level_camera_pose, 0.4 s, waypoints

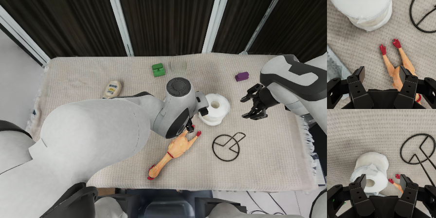R 317 707 306, -39 92 2, -9 -1 -100, 63. L 78 768 271, 15 99 3, 32 -2 -95, 63. Camera 888, -3 92 40, 100 3 0
R579677327461592502491499400063 L519692318515599503532498405063

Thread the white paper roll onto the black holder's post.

R578687340451587498504500400063 L531688338525597501504500400063
